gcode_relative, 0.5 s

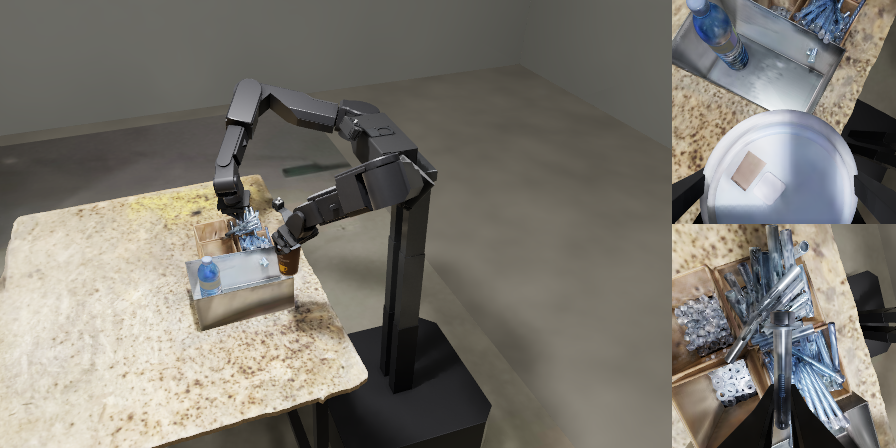R 536 -141 202, -22 -26 -94, -94 33 13, 12. L 453 166 281, 24 -45 -86, -88 -47 0, 75. Base. Camera 761 1507 1290, -26 -78 -56, -95 32 0

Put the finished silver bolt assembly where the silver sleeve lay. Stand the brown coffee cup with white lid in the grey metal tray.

T1 G91 G1 X5.7 Y-64.9 Z0.4 A-0.9 B-1.8 C-3.6 S0.0
T2 G91 G1 X31.5 Y-47.3 Z-0.4 A0.7 B0.0 C-4.9 S33.7
